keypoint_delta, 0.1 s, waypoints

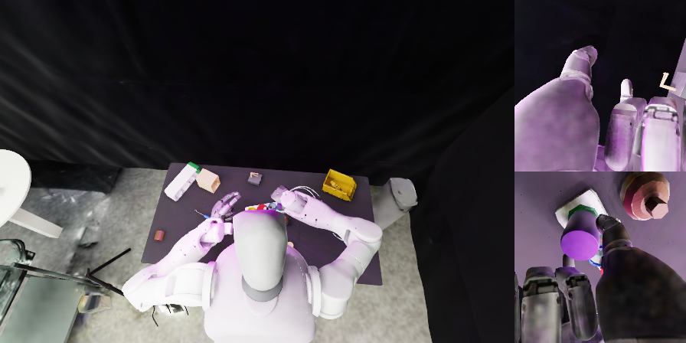R 114 1286 545, 23 97 12, 48 -1 -88, 56, tips -51 -63 200, -49 -131 201, -25 -78 97, -4 -80 91, 14 -84 82. L -101 1129 512, 84 -16 51, -20 79 58, 54, tips -48 71 195, -48 137 196, -22 83 95, -3 85 90, 15 90 78. Camera 1357, -1 87 50, 100 1 0

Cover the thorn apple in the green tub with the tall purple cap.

R500498500498500504502500496r500500500l500500500 L500500501500505502502497497t500501500i500499500
